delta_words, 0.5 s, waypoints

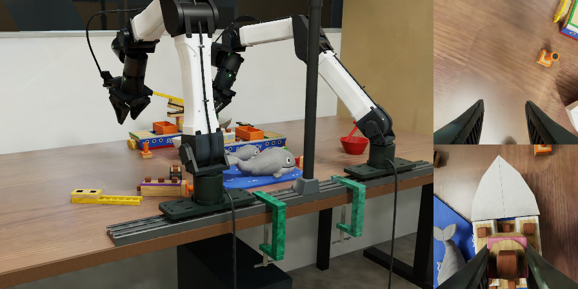R -23 242 1363, -39 90 -20, -41 3 91, 31. L -247 227 1224, -24 90 36, 66 -12 74, 42. Camera 379, 0 24 97, 100 0 0

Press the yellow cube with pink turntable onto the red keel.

R right 65 up 1 away 36 tipnear 1 ccw 4 tipleft 3 close 11 L right 19 down 37 away 64 tipnear 1 cw 14 tipleft 5 close 1
